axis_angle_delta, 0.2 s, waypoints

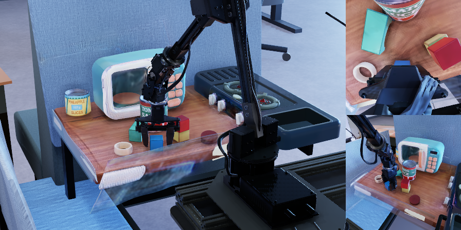R 272 88 24, 2 1 -100, -34 -94 -2, 46. Camera -889 554 638, 84 -36 -40, -40 -92 0

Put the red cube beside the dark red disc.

position: 0.1 0.0 0.2; rotation: -0.03 -0.96 0.28 0.4; gripper: 4.8
